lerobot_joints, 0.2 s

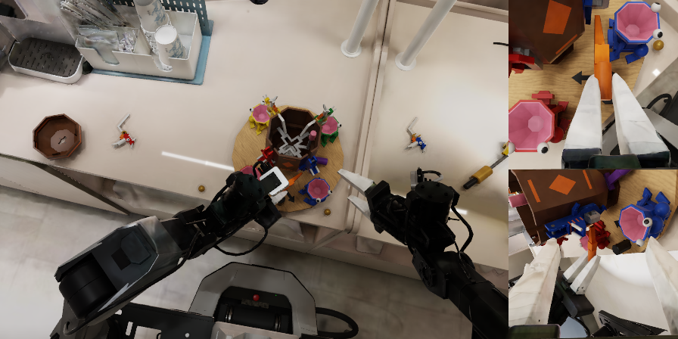R joints 17 105 -48 -18 25 66, 382 -132 158, 52 64 -57, -36 -44 -82, 70. L joints -41 119 -56 -26 -3 3, 362 4 109, 53 -54 -66, -71 -70 0, 13. Camera 164 24 935, 27 5 -96, 17 -99 0
{"right_j1.pos": 16.8, "right_j2.pos": 105.0, "right_j3.pos": -47.9, "right_j4.pos": -18.2, "right_j5.pos": 24.6, "right_j6.pos": 66.1, "right_grip.pos": 71, "left_j1.pos": -41.1, "left_j2.pos": 118.8, "left_j3.pos": -56.0, "left_j4.pos": -25.8, "left_j5.pos": -2.7, "left_j6.pos": 3.3, "left_grip.pos": 14}

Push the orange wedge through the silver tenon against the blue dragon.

{"right_j1.pos": 16.8, "right_j2.pos": 105.0, "right_j3.pos": -47.9, "right_j4.pos": -18.2, "right_j5.pos": 24.6, "right_j6.pos": 66.1, "right_grip.pos": 72, "left_j1.pos": -41.3, "left_j2.pos": 119.6, "left_j3.pos": -58.5, "left_j4.pos": -24.2, "left_j5.pos": -2.2, "left_j6.pos": 3.3, "left_grip.pos": 0}
